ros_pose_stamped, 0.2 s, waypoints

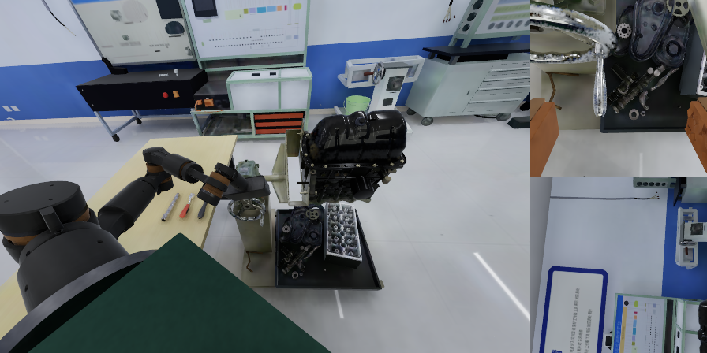R 107 -494 620, 99 1 15, 15 -1 -99, 72. L 437 360 104, 47 13 -87, 55 -82 18, 41. Base. Head 35 43. Camera 91 32 625, 59 46 -67, 57 -82 -6
right_pose: {position: {x: 0.1068, y: -0.4941, z: 0.6203}, orientation: {x: -0.467, y: 0.457, z: -0.536, w: 0.535}}
right_gripper: {position: 0.0720}
left_pose: {position: {x: 0.4374, y: 0.3598, z: 0.1038}, orientation: {x: 0.919, y: 0.300, z: 0.253, w: 0.013}}
left_gripper: {position: 0.0413}
base: {forward: 0.0000, left: 0.0000, turn_left: 0.000}
head: {pan: 0.611, tilt: 0.752}

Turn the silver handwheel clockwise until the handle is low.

right_pose: {position: {x: 0.1069, y: -0.4941, z: 0.6203}, orientation: {x: -0.467, y: 0.457, z: -0.535, w: 0.535}}
left_pose: {position: {x: 0.4375, y: 0.3598, z: 0.1039}, orientation: {x: 0.919, y: 0.300, z: 0.254, w: 0.013}}
base: {forward: 0.0076, left: 0.0000, turn_left: -0.008}
